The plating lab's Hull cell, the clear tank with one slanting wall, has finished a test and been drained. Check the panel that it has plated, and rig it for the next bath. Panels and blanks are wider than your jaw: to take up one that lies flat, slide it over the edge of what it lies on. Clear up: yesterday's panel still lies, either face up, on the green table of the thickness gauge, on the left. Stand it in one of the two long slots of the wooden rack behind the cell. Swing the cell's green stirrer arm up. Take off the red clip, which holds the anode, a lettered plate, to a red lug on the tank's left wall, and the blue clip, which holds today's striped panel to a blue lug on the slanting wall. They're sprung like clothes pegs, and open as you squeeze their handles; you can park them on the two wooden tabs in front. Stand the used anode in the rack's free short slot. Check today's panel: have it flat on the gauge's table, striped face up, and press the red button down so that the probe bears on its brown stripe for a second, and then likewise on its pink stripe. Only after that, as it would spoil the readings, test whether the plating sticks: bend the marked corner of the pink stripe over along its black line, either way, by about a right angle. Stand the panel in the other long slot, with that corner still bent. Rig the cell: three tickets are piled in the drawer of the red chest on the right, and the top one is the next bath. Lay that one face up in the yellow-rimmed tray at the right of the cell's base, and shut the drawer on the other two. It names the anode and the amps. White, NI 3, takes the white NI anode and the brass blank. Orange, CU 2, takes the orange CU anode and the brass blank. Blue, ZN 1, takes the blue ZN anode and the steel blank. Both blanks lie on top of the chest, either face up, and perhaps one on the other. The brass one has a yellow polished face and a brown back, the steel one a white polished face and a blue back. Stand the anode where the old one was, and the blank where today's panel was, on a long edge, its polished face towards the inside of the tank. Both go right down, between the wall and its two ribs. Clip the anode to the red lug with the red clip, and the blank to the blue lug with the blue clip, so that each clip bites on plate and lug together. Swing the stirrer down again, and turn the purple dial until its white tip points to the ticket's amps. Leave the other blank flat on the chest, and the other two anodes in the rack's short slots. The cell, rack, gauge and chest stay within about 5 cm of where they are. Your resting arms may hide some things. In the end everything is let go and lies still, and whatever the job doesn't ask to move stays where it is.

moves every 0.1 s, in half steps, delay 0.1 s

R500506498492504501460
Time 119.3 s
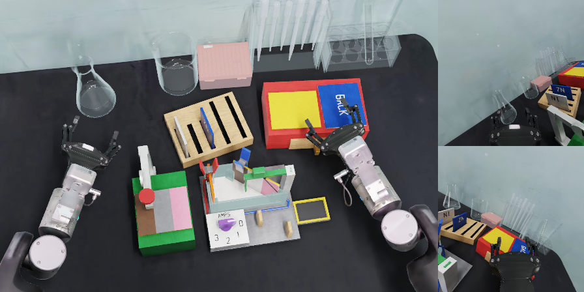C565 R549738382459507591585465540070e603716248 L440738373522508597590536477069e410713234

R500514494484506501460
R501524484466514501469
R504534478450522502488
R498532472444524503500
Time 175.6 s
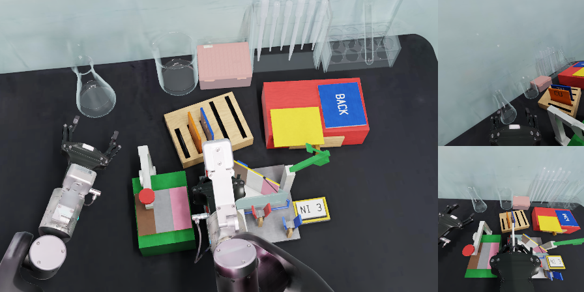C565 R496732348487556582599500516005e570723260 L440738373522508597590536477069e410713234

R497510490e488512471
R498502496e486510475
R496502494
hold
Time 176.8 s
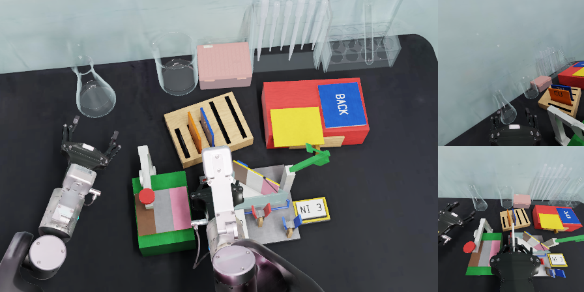C565 R495734346487556582599501516005e568725256 L440738373522508597590536477069e410713234

R498524500e495506482
R500522500e494508479
R500522496
R500516498
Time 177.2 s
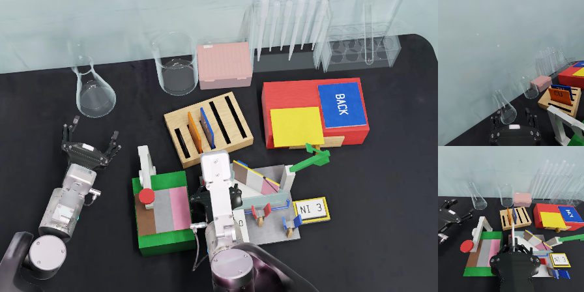C565 R495738346487556582599500516005e568726254 L440738373522508597590536477069e410713234

R500512500
R500508500
R500506500
Re497502492
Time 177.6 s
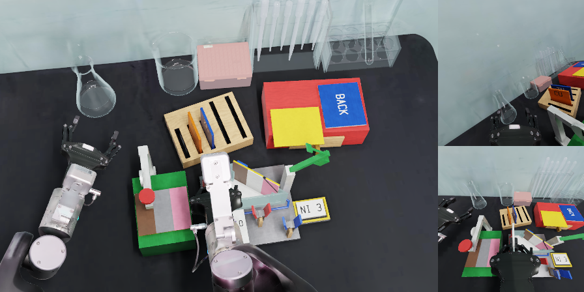C565 R495739346487556582599500515005e568726253 L440738373522508597590536477069e410713234

Re497502492
hold
hold
hold
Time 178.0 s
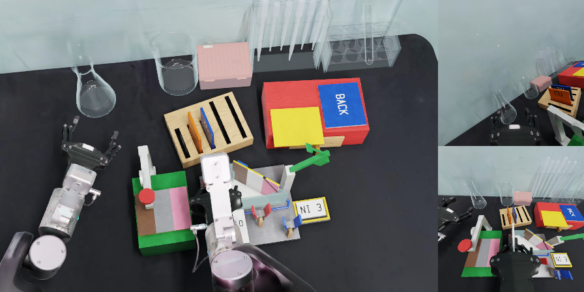C565 R495739346487556582599500516005e568726252 L440738373522508597590536477069e410713234

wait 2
R500510500
R500522500
R500536498
R500544498
R500538498
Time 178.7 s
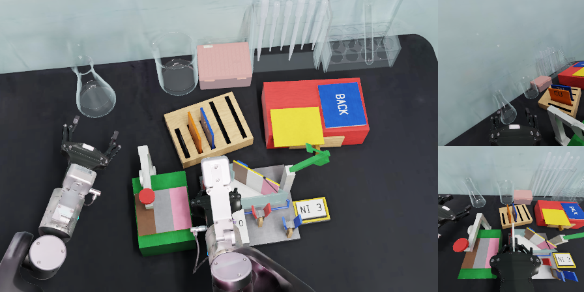C565 R495744346487556582599500515005e569726252 L440738373522508597590536477069e410713234

R500530498
R500518498
R500512498
R500504498
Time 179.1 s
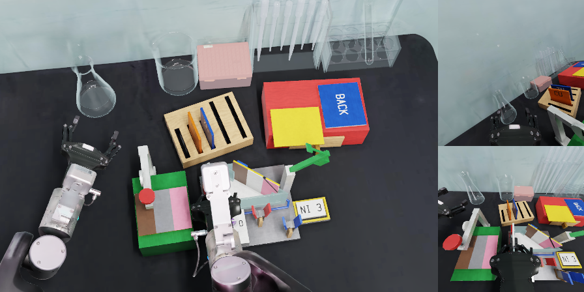C565 R495749346487556582599500515005e570726251 L440738373522508597590536477069e410713234

hold
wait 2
R500500500500498500514
R500500500500500500512
R502500500500500500509
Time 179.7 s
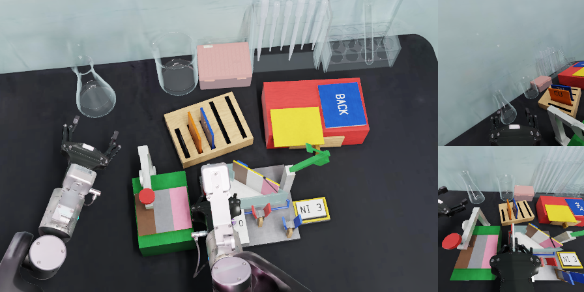C565 R495749346487556582599500516010e570726251 L440738373522508597590536477069e410713234

hold
hold
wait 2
R500486496
R501470492
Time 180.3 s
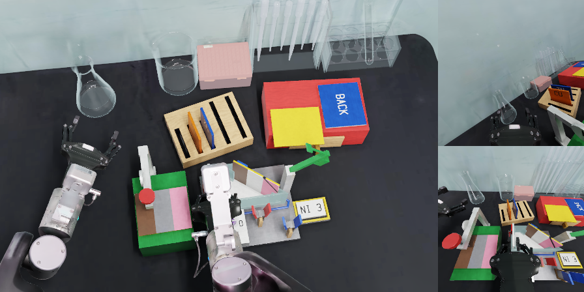C565 R495749346487556582599500516016e570726251 L440738373522508597590536477069e410713234

R501458490500496498500
R497456490500492498500
R496470496498490498500
R496484502498486496500e504498506
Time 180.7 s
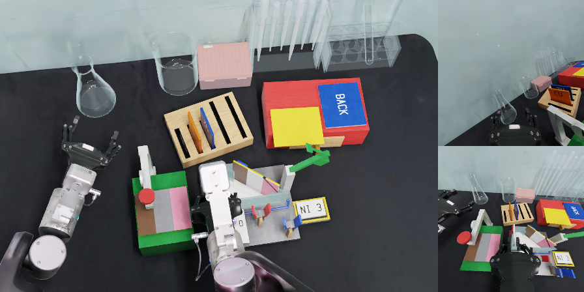C565 R494743343484557580598499520016e570726251 L440738373522508597590536477069e410713234

R491490507498484496500
R489494507498484496500
R473500514495470494500
R456506521493456491500
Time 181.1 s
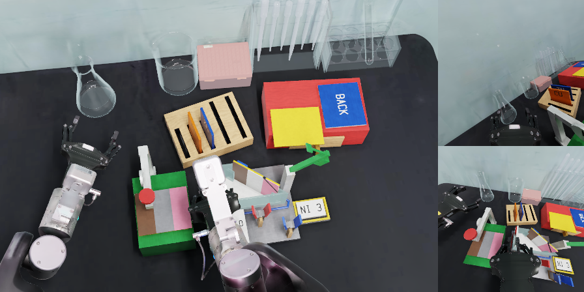C565 R491742343475560576594497534016e572725255 L440738373522508597590536477069e410713234

R447514534493444489500
R441524537491436487500
R449526540491436485500
R453522538493436487500
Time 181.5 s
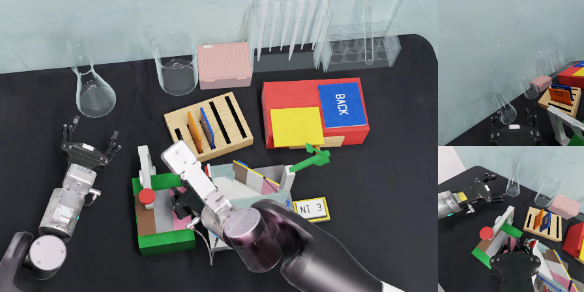C565 R478747346450568554571497571016e578714273 L440738373522508597590536477069e410713234

R459516531495440490500e499386606
R468512526495442490500e479392589
R482504519497460492500
R491498515500478494500
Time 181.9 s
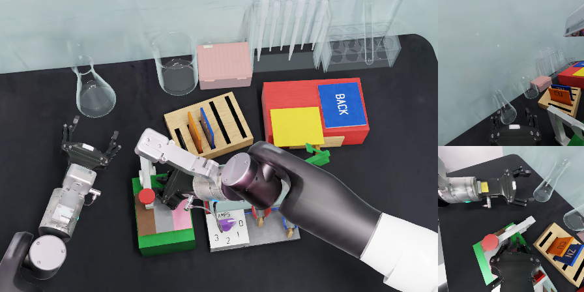C565 R469751348436573524535500594016e578695291 L440738373522508597590536477069e410713234

R492500505500488498500
R496498506500494500500
R498498504
R498498504
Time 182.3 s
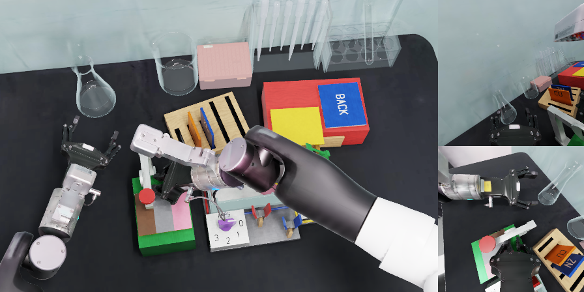C565 R468751349435574518527500596016e576691295 L440738373522508597590536477069e410713234

R498498502
hold
hold
R500498502500500500485
R498498500500500500485
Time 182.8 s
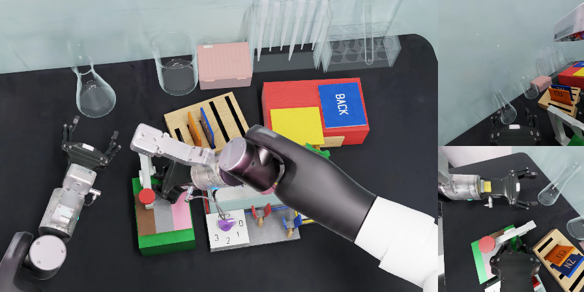C565 R468751350435574518527500596012e576690295 L440738373522508597590536477069e410713234

R500500500500500500492
hold
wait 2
R500506504
R500514506
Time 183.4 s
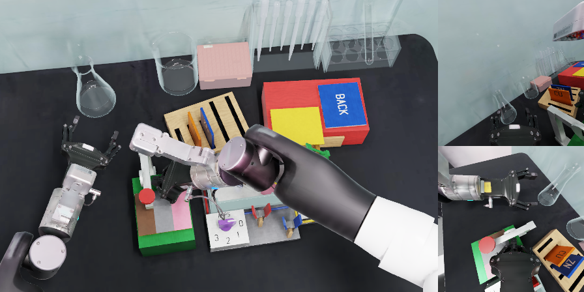C565 R467751350435574518527500596000e575690295 L440738373522508597590536477069e410713234

R500518506
R500518506
R501514490
R504508476
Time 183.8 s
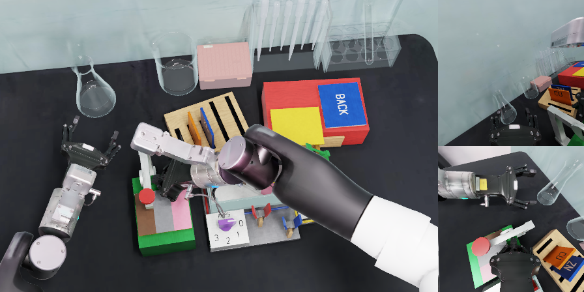C565 R467753351435574518527500596000e575691295 L440738373522508597590536477069e410713234

R507504462
R509504459
R508504454
R508504456
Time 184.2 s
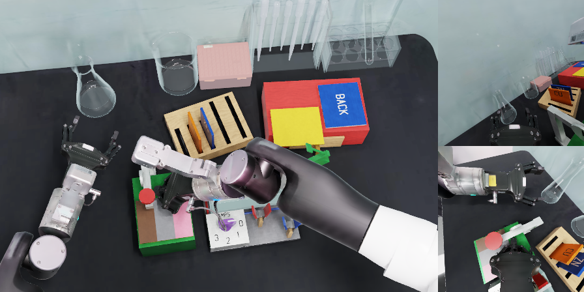C565 R468753345435574518527499596000e578693293 L440738373522508597590536477069e410713234

R507504460
R507504464
R504496480
R502490496
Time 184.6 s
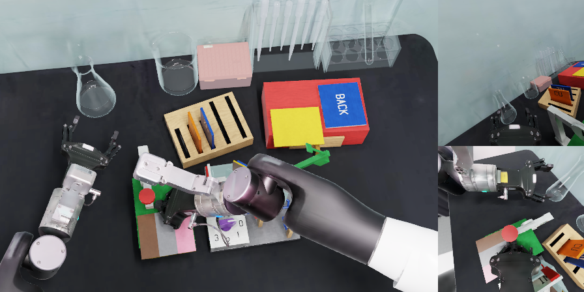C565 R469754338435574518526499596000e582695291 L440738373522508597590536477069e410713234

R500484506
R499482508
R500488504
R500492502
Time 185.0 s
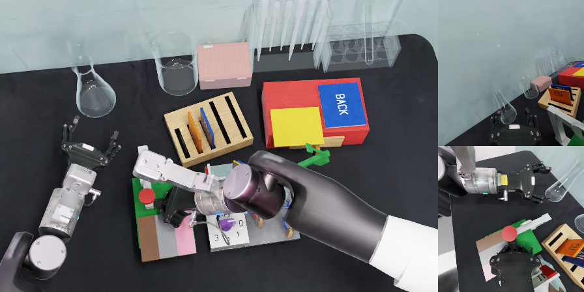C565 R469751339436574518527500596000e582694291 L440738373522508597590536477069e410713234

hold
hold
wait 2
R510486495502500498522
R523474492502500498522
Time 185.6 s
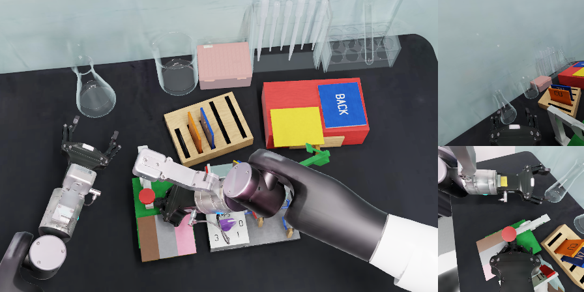C565 R470750338436574518527500596002e583694291 L440738373522508597590536477069e410713234

R535470491526494500518
R543472489550490502500
R553488470562486501500
R560502459566484497500
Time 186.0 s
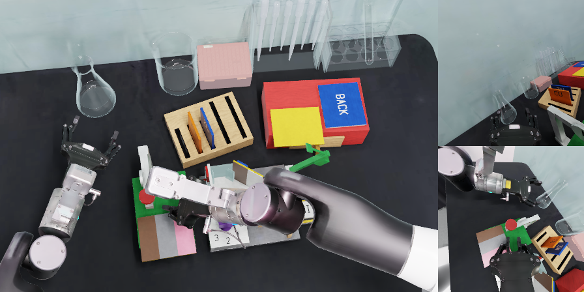C565 R476743338434567533522475594022e593693287 L440738373522508597590536477069e410713234

R562518449565484493500
R561524443565486493500
R553532438565488491500
R547538434565488491500
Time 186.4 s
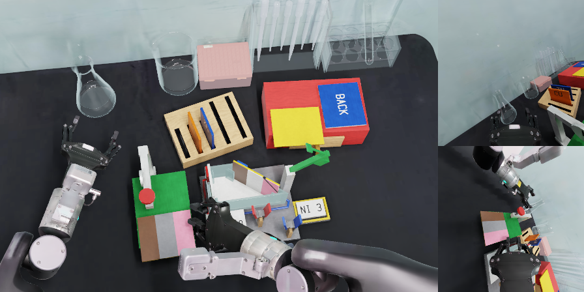C565 R488744331432546557512430571022e607693278 L440738373522508597590536477069e410713234

R530540432565486491500
R519544435563488489500
R501544442563490491500
R484540447561490493500e458562477
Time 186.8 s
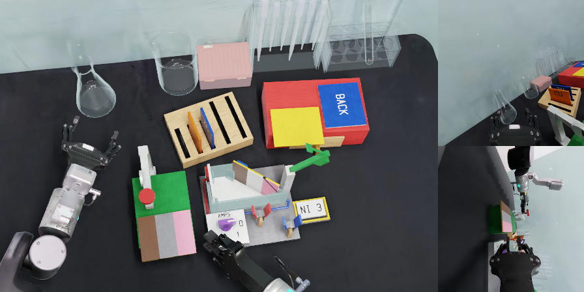C565 R493748320429518568503404529022e609697272 L440738373522508597590536477069e410713234

R481534460543494493500e463550481
R486526475524498496500
R491510489512498499500
R495508492504498500500
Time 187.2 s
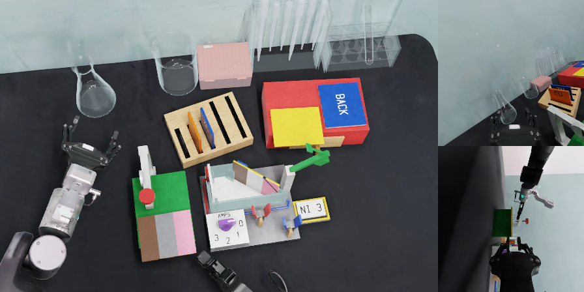C565 R490753314426501568499400501022e603705270 L440738373522508597590536477069e410713234

R498504496
R498504496
R498502496
R498502496
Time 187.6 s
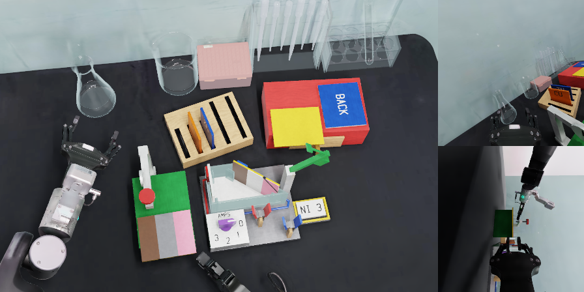C565 R490753314426500567499400500022e602706270 L440738373522508597590536477069e410713234

R498502496
hold
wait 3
R485500513
R472500526
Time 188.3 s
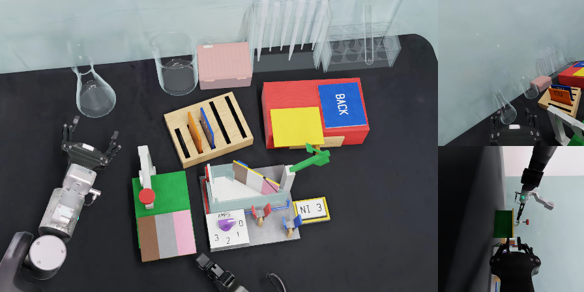C565 R489754313426500567500400500022e602706270 L440738373522508597590536477069e410713234

R467496533
R469494534
R480496524
R489498515
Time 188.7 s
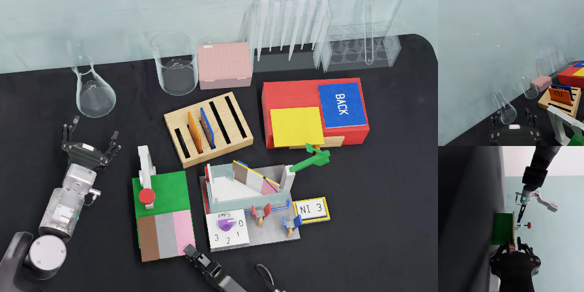C565 R484753318426500567500400500022e597707272 L440738373522508597590536477069e410713234

R497500508
R500498506
R502498506
R502498506
R502498504
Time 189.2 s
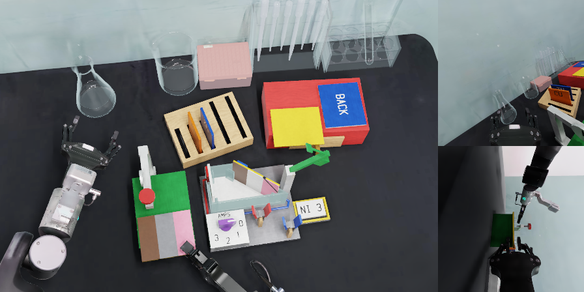C565 R483753319426500567500400500022e596708273 L440738373522508597590536477069e410713234

hold
hold
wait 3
R500500500500500500478
R500500500502500500478
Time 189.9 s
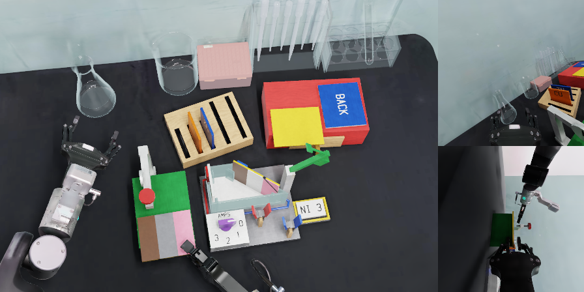C565 R483753319426500567500400500017e596707273 L440738373522508597590536477069e410713234

R500500500502500500488
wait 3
R498496500
R500492498
R504488496496500500497
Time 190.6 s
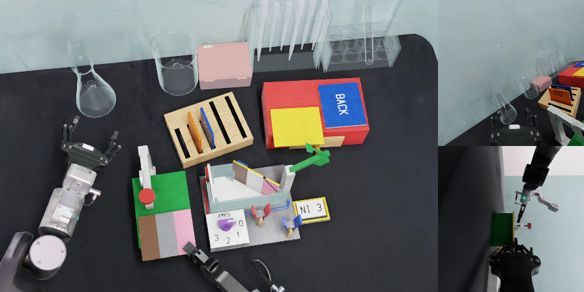C565 R483753320426500567500400499004e597707273 L440738373522508597590536477069e410713234

R508488497
R527474492486502503497
R545460486474504504497
R558440499465510511497
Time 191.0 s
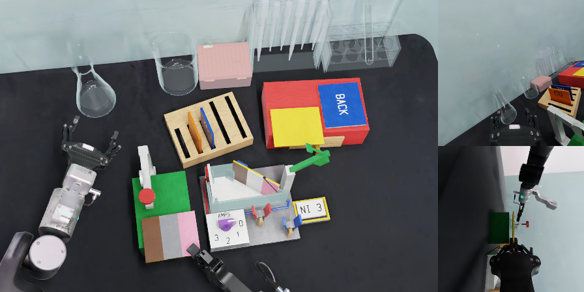C565 R486750318427505568500400507004e601704272 L440738373522508597590536477069e410713234

R561428515461514517497
R552426552458522523497
R546426582456530529497
R529434609457536533497
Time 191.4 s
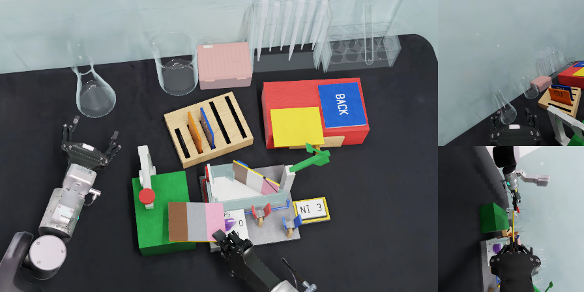C565 R498738324435518573515408536004e613696269 L440738373522508597590536477069e410713234

R520444622455538533497
R508462629455540533497
R503470633455540531497
R498484624453540530497
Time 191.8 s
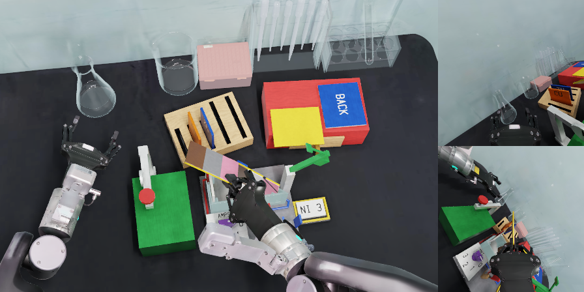C565 R502731348451533581547431556004e608698271 L440738373522508597590536477069e410713234

R497488618453542530497e407546529
R494500604453542530497e395544528
R493514590449540530497
R494530572448540526497
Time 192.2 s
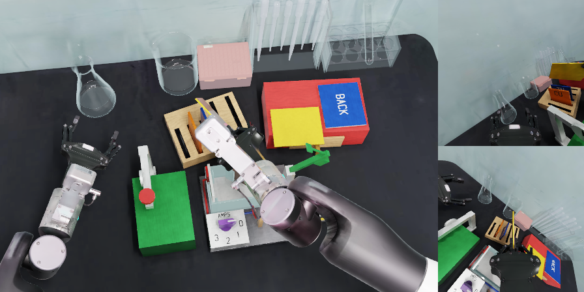C565 R502732369467553578574464557004e591706278 L440738373522508597590536477069e410713234

R495528562450542526497
R491534539454536522497
R494536528461530517497e430482526
R495530514477516510497e476478524
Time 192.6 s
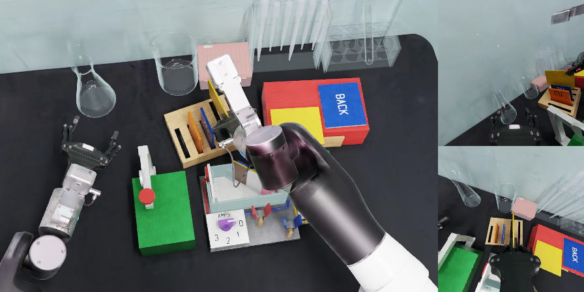C565 R501740379476574563591494541004e571708282 L440738373522508597590536477069e410713234

R501520510494506502497
R502512504
R500506502
Re517488509
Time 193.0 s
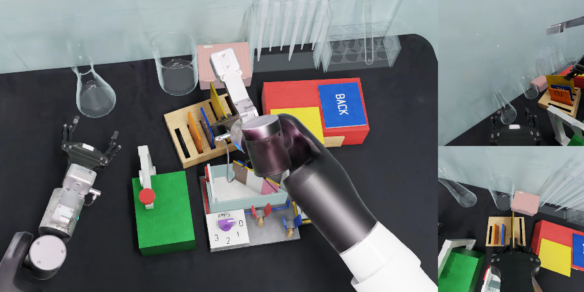C565 R501744380478578559593499537004e568706285 L440738373522508597590536477069e410713234

Re517488509
R505496506
R504498504
hold
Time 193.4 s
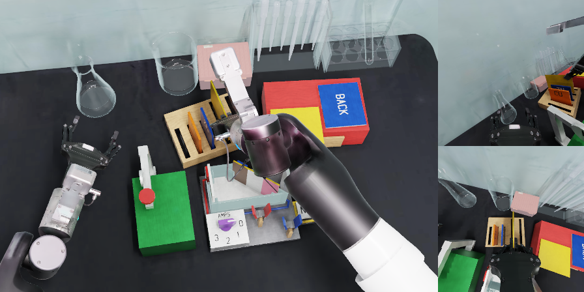C565 R501744381478577559593498537004e570704286 L440738373522508597590536477069e410713234

hold
hold
hold
hold
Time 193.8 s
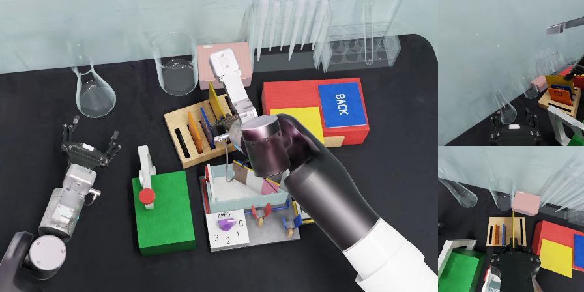C565 R501744381477577559593499537004e570704286 L440738373522508597590536477069e410713234

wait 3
R502506500502500502497
R502512500
R502516498
R500518496e515490507
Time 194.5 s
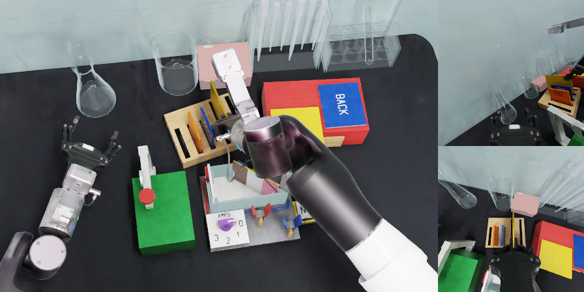C565 R501745381477576560593499537004e571704286 L440738373522508597590536477069e410713234

R500516498e517488509
R504512500
R500506498
hold
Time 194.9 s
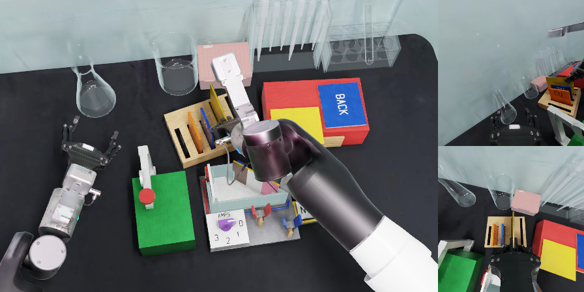C565 R501747381477577560593499537004e573703287 L440738373522508597590536477069e410713234

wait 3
R498510500
R498518502496498500497
R502522502
R500516502
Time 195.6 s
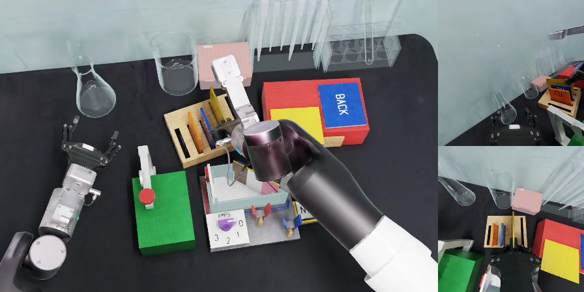C565 R501750381476577559593500537004e573703287 L440738373522508597590536477069e410713234

R498510500
R498506500e503488508
R498504500e503488508
hold
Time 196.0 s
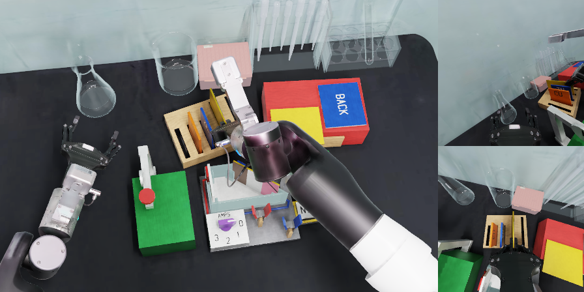C565 R501751381476578558593500537004e573702288 L440738373522508597590536477069e410713234

hold
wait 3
R500500500498500498514
R500500500498500500514
R498500500500500500511
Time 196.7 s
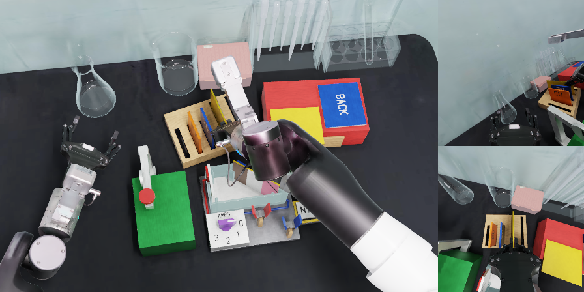C565 R501751381477578558593500538010e573701288 L440738373522508597590536477069e410713234

hold
hold
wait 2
R502486496
R502472494
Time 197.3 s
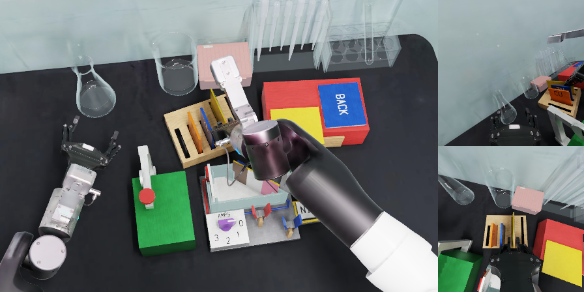C565 R501751381477578558593500538016e573701288 L440738373522508597590536477069e410713234

R503458492500498502500
R505452490502494502500
R509462491504488502500
R509476489504482502500e552474508
